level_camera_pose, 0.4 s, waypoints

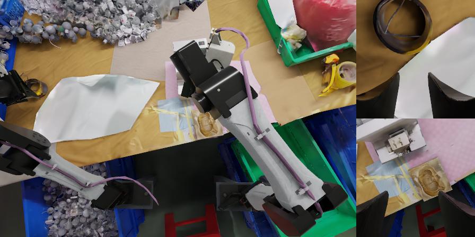R 54 559 201, 12 85 51, 96 4 -29, 70. L -594 701 243, -5 91 41, 93 -11 35, 40. Camera 780, -4 98 21, 100 4 0
R514640300512585551596504471070 L352675311495591541593489535040

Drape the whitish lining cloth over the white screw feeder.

R492649306519581556590509457060 L349672303498591542599495516045
